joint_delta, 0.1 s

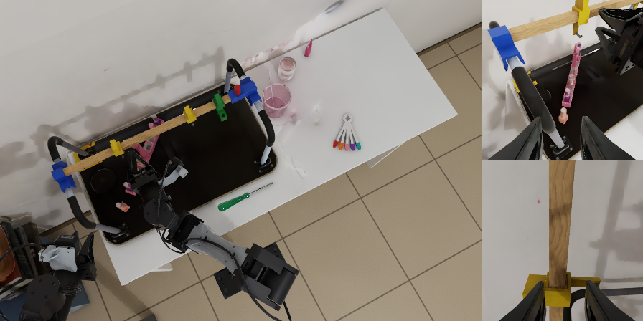R joints 33 74 35 41 32 86, 379 -110 269, 100 2 2, 2 -5 -100, 34. L joints -40 51 57 -34 -8 -4, 245 71 297, 76 -46 -46, -52 -85 0, 33. Camera 15 -224 1249, 23 -12 -97, -45 -89 0

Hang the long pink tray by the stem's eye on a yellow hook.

R448527438622397379494 L500500500500500500501
